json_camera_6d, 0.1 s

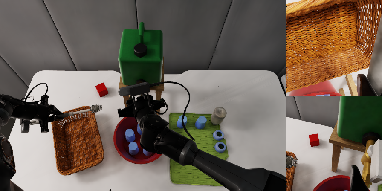R -19 8 690, -19 -39 90, 97 -23 11, 32. L -340 86 840, 45 25 86, -17 -92 36, 15. Camera 896, -2 -54 -84
{"right": {"position": [-0.019, 0.008, 0.690], "rotation": [-0.160, -0.892, -0.423, 0.968, -0.226, 0.109], "gripper": 0.032}, "left": {"position": [-0.340, 0.086, 0.840], "rotation": [-0.879, 0.306, 0.366, -0.170, -0.918, 0.357], "gripper": 0.015}}

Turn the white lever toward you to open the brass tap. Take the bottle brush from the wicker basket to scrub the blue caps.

{"right": {"position": [-0.016, 0.027, 0.662], "rotation": [-0.154, -0.889, -0.432, 0.966, -0.228, 0.125], "gripper": 0.031}, "left": {"position": [-0.352, 0.070, 0.836], "rotation": [-0.900, 0.148, 0.410, -0.030, -0.959, 0.281], "gripper": 0.000}}
